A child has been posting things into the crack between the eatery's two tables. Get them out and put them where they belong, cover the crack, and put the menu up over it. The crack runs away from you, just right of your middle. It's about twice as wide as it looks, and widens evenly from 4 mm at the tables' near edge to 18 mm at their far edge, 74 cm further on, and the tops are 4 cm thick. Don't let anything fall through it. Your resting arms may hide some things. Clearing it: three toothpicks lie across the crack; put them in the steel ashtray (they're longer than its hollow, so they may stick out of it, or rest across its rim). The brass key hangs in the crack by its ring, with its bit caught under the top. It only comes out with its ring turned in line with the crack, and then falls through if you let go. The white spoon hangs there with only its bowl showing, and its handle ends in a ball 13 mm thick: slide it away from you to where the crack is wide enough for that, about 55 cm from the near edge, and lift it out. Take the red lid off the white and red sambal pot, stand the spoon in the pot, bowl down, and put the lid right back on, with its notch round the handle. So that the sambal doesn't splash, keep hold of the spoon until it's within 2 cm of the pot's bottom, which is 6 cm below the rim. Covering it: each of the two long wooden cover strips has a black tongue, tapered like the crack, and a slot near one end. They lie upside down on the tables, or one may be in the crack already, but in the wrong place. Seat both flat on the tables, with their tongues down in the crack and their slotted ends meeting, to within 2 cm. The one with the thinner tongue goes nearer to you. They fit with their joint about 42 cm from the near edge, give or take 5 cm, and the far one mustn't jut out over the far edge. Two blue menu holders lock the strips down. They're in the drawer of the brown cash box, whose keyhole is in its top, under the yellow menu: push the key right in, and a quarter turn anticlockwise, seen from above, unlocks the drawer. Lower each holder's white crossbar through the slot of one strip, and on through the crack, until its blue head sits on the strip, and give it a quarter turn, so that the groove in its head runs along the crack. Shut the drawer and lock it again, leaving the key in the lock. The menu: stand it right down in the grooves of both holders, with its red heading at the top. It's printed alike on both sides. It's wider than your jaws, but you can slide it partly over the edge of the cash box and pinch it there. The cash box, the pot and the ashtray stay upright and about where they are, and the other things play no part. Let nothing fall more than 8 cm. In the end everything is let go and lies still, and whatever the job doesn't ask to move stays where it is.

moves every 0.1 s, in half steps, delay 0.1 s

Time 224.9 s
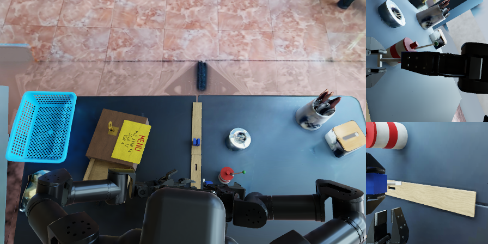C566 R520787314482588545402483495025e607706278 L504790314595526515504540409019e387723288

R471496562492506489490 L439492479487480504500
R469494567492506487490 L441490476487480504500
R468498571489508486490 L442488480487480504500
R464496580489508486490 L439492479487480504500
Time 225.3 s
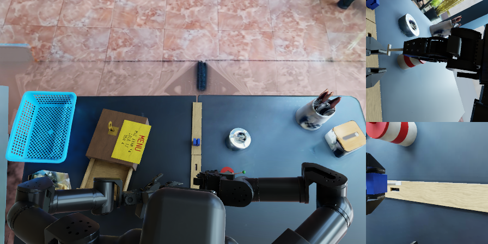C566 R515788325494593537400493501025e598707290 L491788311591531527517532407019e378717281

R477496555494504491490 L463494484492488501500
R484510537497502494490 L458496483491486504500
R488530525495504495490 L442492484487478504500
R486532525495504495490 L437494479487478504500
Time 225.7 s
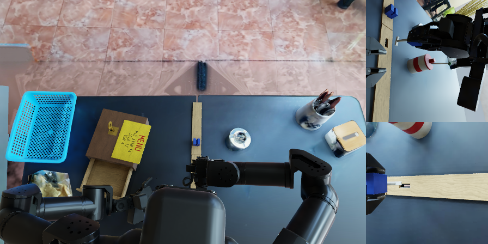C566 R511790334500594534400499505025e590707297 L481787309586535537529526408019e371710275

R492520512 L439492477487478504500
R496506503 L433490478485476505500
L439492479487478504500
R496502499 L440492480487478504500
